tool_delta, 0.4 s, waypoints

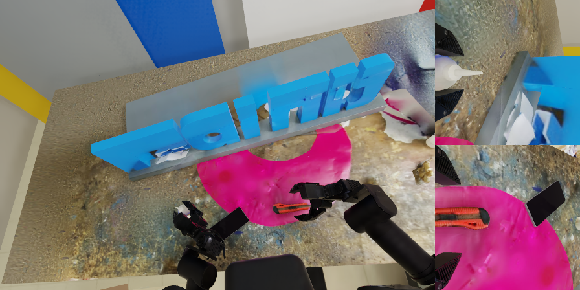R 67 1027 177, -64 77 -4, -6 0 100, 90. L -392 990 174, -64 49 59, 67 -2 74, 47. Camera 1091, -21 89 41, 97 23 0

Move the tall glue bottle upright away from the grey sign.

R500500501500500500501 L496466496510499497459
